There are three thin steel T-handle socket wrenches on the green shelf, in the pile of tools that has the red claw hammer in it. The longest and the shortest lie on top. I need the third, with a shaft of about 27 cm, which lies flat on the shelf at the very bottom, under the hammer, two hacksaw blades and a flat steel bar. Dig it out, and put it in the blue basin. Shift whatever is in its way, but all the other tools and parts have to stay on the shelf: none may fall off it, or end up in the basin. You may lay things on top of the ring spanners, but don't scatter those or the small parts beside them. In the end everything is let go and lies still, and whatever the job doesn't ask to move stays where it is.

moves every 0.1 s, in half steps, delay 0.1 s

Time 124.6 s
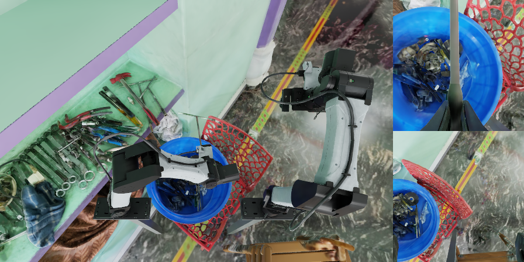C560 R582644360500588548600500499098 L509718334495582557599497513012

L491592470489502509490
L493596470489502507490
L489612467489502509490
L482596469488502511490
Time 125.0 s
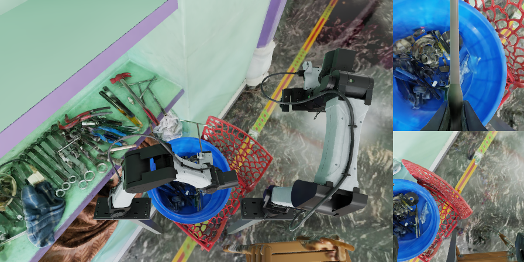C560 R582644360500588548600500499098 L510729332495583555599497513012

L478594470487500515490
L479596473488498517490
L481612469487496521490
L488590473487496515490
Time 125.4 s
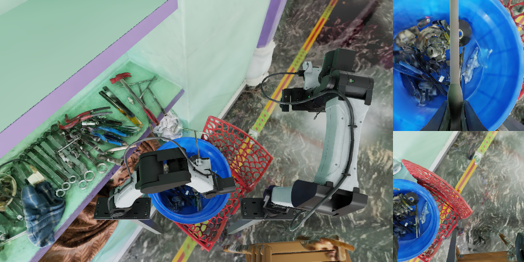C560 R582644360500588548600500499098 L507741329489584552599505513012

L495584475488496511490
L496586478488494511490
L491604474487494515490
L485588474488494513490
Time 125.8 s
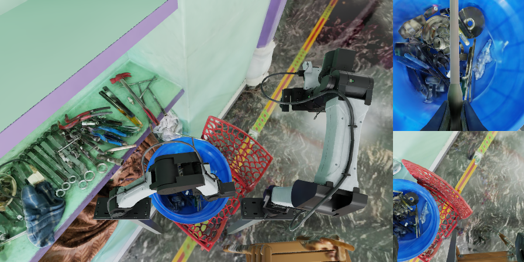C560 R582644360500588548600500499098 L505753327482585549598512516012

L484590476488494511490
L490594480491494508490
L488608479491494508490
L479590479491496510490
